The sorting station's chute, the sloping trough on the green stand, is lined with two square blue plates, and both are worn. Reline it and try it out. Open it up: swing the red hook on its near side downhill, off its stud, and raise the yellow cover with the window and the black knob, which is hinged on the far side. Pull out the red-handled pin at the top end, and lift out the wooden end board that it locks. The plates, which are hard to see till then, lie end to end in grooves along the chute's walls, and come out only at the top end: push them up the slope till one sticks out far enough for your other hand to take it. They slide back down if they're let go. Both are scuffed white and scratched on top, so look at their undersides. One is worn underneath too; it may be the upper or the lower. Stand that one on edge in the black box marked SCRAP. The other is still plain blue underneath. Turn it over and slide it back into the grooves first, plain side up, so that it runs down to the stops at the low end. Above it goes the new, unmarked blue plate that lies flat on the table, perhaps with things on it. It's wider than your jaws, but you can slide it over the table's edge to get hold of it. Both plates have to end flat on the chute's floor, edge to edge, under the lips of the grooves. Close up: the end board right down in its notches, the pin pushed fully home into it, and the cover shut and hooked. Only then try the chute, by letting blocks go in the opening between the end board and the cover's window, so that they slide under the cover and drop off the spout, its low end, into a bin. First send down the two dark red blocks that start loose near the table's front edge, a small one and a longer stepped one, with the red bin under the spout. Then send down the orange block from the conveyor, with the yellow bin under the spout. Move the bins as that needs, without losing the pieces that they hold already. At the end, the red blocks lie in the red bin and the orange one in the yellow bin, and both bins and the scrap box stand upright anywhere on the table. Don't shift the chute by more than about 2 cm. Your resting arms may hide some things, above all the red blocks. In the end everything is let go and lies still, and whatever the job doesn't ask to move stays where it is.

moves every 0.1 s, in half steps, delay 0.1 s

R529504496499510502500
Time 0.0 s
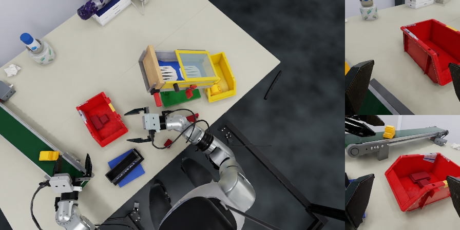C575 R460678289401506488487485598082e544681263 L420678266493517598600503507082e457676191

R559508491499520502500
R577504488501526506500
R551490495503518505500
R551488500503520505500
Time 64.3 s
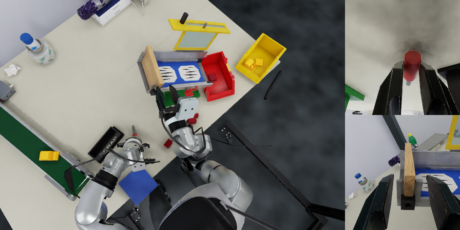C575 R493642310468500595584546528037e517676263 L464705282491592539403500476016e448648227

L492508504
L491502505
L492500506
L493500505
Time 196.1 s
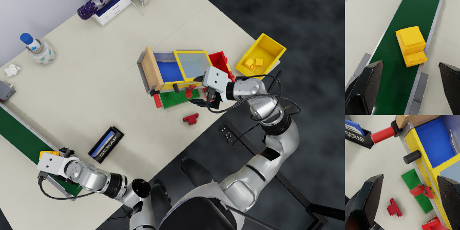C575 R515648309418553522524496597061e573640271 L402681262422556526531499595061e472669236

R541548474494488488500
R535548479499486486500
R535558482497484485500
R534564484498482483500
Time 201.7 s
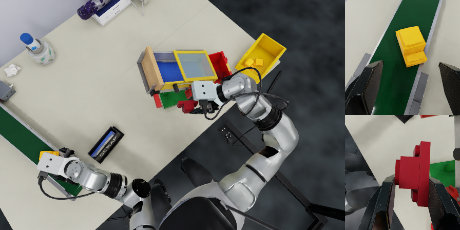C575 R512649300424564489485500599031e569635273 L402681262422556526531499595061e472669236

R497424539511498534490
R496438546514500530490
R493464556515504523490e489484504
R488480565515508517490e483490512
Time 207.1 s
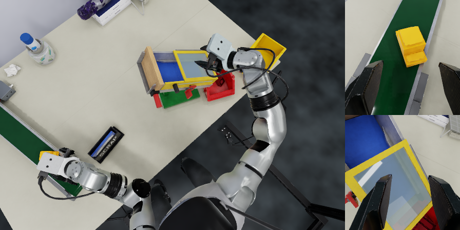C575 R522648340426549547544483588041e564637278 L402681262422556526531499595061e472669236

R554496519503526515500
R557504518501526514500
R556500517506526515500
R562506519504528514500
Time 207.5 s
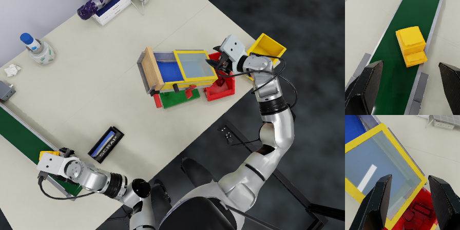C575 R533652343432545558559486580041e569639274 L402681262422556526531499595061e472669236

R559512517503526513500
R556514517504526514500
R563530515504530511500
R560532512502530510500
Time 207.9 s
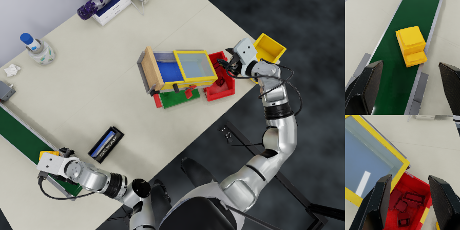C575 R544659345440542568573492568041e573644271 L402681262422556526531499595061e472669236

R552532509505528507500
R552540506505530507500
R543540501503526505500
R535540498506526505500
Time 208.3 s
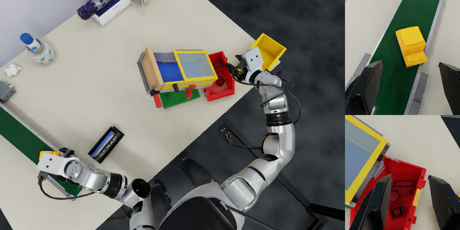C575 R552669345451540578584497554041e575652267 L402681262422556526531499595061e472669236

R528540494506526505500
R525540492505524504500
R515516497507514501500
R512514494506512499500
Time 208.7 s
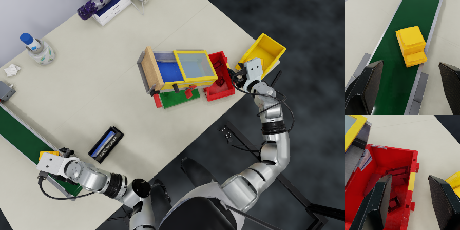C575 R556677344461537584591500542041e575659263 L402681262422556526531499595061e472669236

R509518492504512501500
R508520491504512501500
R506512492504510501500
R508510494504510498500
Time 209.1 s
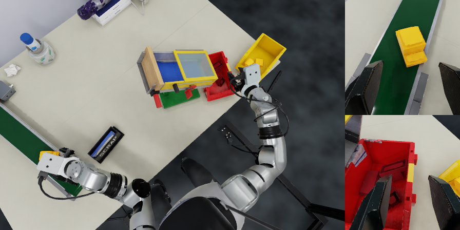C575 R556681343466536587593501536041e575663260 L402681262422556526531499595061e472669236

R508510494503508500500
R508510494504508498500
R506510492504506498500
R505510494504506498500
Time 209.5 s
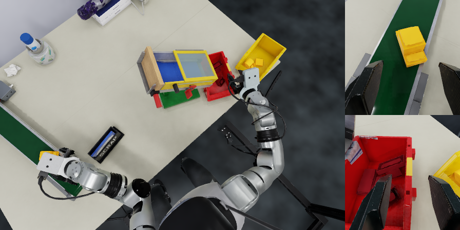C575 R557684342471534589595502531041e574665259 L402681262422556526531499595061e472669236

R504506495
R504502498
R503498497
R503498497
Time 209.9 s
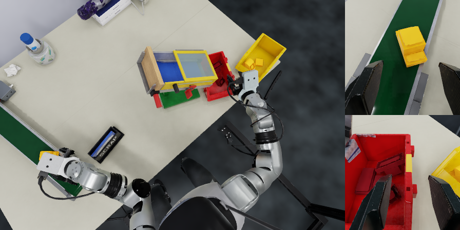C575 R557685342472533590596502529041e574667258 L402681262422556526531499595061e472669236

R503498497
R504500498
hold
hold
